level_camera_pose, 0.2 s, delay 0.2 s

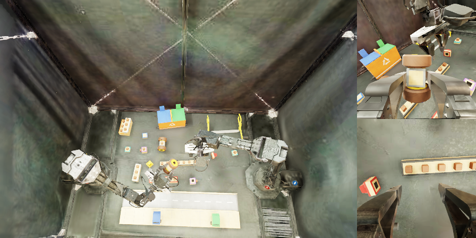R 108 1155 328, 0 98 -20, -100 -1 -3, 54. L -46 1071 245, 58 27 77, 73 24 -64, 32. Camera 1240, 0 90 44, 100 0 0
R527789332500598480400499497054 L489768311558527577573524436032

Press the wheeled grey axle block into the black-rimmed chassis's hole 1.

R528792330501598479400500495055 L488768311558527577573524436000
